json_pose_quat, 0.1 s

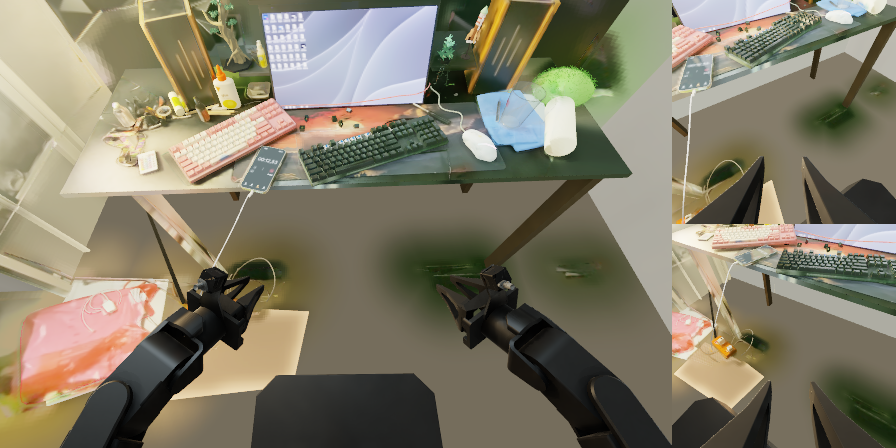R 391 -171 150, 75 46 -47, 53 -85 1, 28. L 393 173 151, 76 -45 -47, -52 -86 -1, 29. Base. Camera 218 24 655, 51 0 -86, -1 -100 -1
{"right": {"position": [0.391, -0.171, 0.150], "rotation": [0.139, -0.824, -0.237, -0.496], "gripper": 0.028}, "left": {"position": [0.393, 0.173, 0.151], "rotation": [0.135, 0.824, -0.232, 0.499], "gripper": 0.029}, "base": [0.000, 0.000, 0.000]}

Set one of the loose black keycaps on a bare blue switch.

{"right": {"rotation": [0.138, -0.824, -0.237, -0.496], "gripper": 0.029}, "left": {"rotation": [0.134, 0.824, -0.232, 0.499], "gripper": 0.030}, "base": [0.010, 0.000, 0.000]}
